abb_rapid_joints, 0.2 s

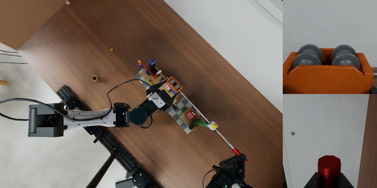R joints -14 63 41 6 -11 87, 379 -308 276, 96 -4 -26, -26 1 -96, 16. L joints -43 85 40 44 -39 -2, 383 47 263, 100 -5 -2, -5 -100 2, 61. Camera 236 56 911, 7 8 -99, 72 -69 -1
T_ROB_R: MoveAbsJ [-14.0,63.0,41.2,6.5,-10.7,87.2], vmax, fine, tool0;
T_ROB_R: g_MoveTo 15.8;
T_ROB_L: MoveAbsJ [-42.7,85.3,40.0,44.3,-39.1,-1.6], vmax, fine, tool0;
T_ROB_L: g_MoveTo 60.6;

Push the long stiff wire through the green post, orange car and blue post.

T_ROB_R: MoveAbsJ [-14.1,63.1,41.3,6.2,-11.1,86.6], vmax, fine, tool0;
T_ROB_R: g_MoveTo 0.0;
T_ROB_L: MoveAbsJ [-42.4,85.5,39.7,44.3,-39.4,-1.1], vmax, fine, tool0;
T_ROB_L: g_MoveTo 20.5;
